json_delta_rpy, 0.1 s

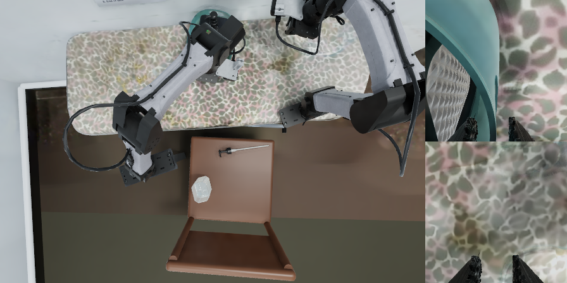R 236 -280 187, 18 25 -95, 87 -48 3, 20. L 239 -13 103, 17 15 -97, -87 48 -8, 20. Camera -6 0 849, 2 6 -100, -34 -94 -6

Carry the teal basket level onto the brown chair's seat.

{"right": {"grip": 0.21}, "left": {"position": {"x": -0.1, "y": 0.0, "z": 0.4}, "grip": 0.21}}
